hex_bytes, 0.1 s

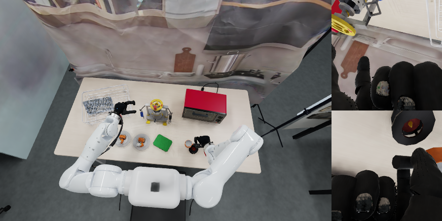R 238 1207 351, -60 79 -9, -19 -25 -95, 12, tips 2 -144 189, 6 -165 183, -4 -127 90, 6 -125 86, 10 -127 69. L -206 1009 546, 81 57 16, -19 0 98, 39, tips -33 134 191, -26 178 185, -11 134 94, -1 132 79, 10 126 67. Camera 1305, 1 89 46, 100 -1 0

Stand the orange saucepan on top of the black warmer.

8708157CC7FB8087FCFFF8008008008008008008008008008008008008008008008008008008008008008BC800800800800800800800800800800800800800800800
